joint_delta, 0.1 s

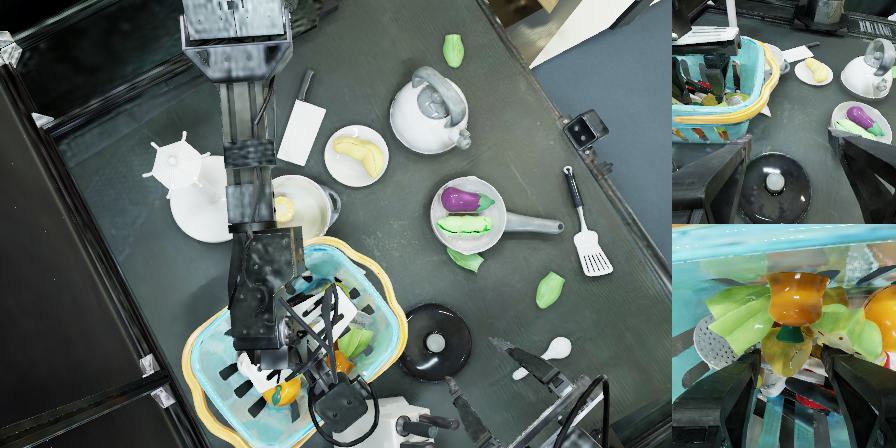R joints -26 43 -33 13 75 -36, 201 60 68, -15 17 -97, 98 15 -12, 45. L joints 9 -43 74 -4 -12 -2, 54 175 173, 16 -93 -34, -97 -21 12, 59. Camera 162 39 759, -9 -15 -99, -86 50 0

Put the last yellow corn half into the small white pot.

R507513509498491502501
